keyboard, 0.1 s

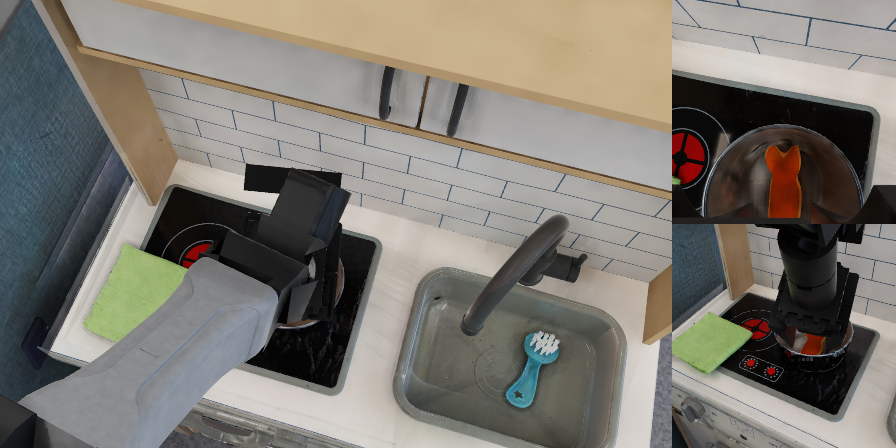R -52 730 246, 1 89 46, 100 4 -9, 50. Camera 823, 0 91 42, 100 0 0

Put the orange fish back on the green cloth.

-
